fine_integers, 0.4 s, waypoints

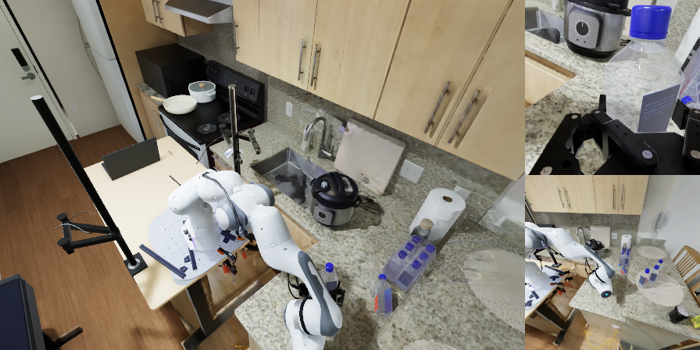R 235 -570 311, 89 37 -27, 43 -88 20, 72. Camera -324 -783 1353, 50 56 -66, 74 -67 0
23483,-57044,31060,-23024,-7230,-18271,7224

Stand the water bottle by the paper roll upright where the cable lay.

19942,-59170,28019,-22134,-3532,-18704,3194
